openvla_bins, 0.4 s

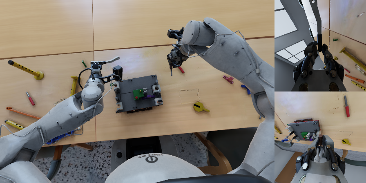R 175 -147 729, -20 20 96, 98 2 20, 12. L -201 -138 723, -11 -70 70, -9 71 70, 14. Camera 909, 0 -21 -98

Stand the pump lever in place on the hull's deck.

91 129 131 127 118 111 0 161 135 126 141 114 148 0
